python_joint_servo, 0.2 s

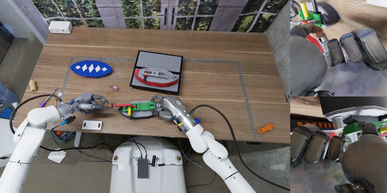R joints -74 -34 -20 -107 -34 14 -7, 434 -36 72, 20 70 -69, -98 12 -16, 37, tips -69 -141 228, -69 -190 229, -31 -144 132, -12 -150 119, 3 -158 114. L joints 74 41 -8 -111 -12 20 -43, 419 183 114, -28 -89 -35, 70 6 -71, 23, tips -65 148 220, -65 181 221, -29 146 128, -12 151 120, 5 160 111. Camera 121 -9 855, 42 1 -91, 0 -100 -2
right.servo_j([-1.291, -0.601, -0.349, -1.876, -0.598, 0.248, -0.127])
right.gripper.move(0.037)
right.move_thumb(-0.069, -0.141, 0.228)
right.move_index(-0.069, -0.190, 0.229)
right.move_middle(-0.031, -0.144, 0.132)
right.move_ring(-0.012, -0.150, 0.119)
right.move_little(0.003, -0.158, 0.114)
left.servo_j([1.293, 0.712, -0.139, -1.931, -0.217, 0.348, -0.753])
left.gripper.move(0.023)
left.move_thumb(-0.065, 0.148, 0.220)
left.move_index(-0.065, 0.181, 0.221)
left.move_middle(-0.029, 0.146, 0.128)
left.move_ring(-0.012, 0.151, 0.120)
left.move_little(0.005, 0.160, 0.111)

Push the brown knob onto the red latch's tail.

right.gripper.move(0.001)
right.move_ring(-0.012, -0.150, 0.120)
left.servo_j([1.310, 0.698, -0.145, -1.926, -0.203, 0.293, -0.736])
left.gripper.move(0.000)
left.move_ring(-0.012, 0.151, 0.121)
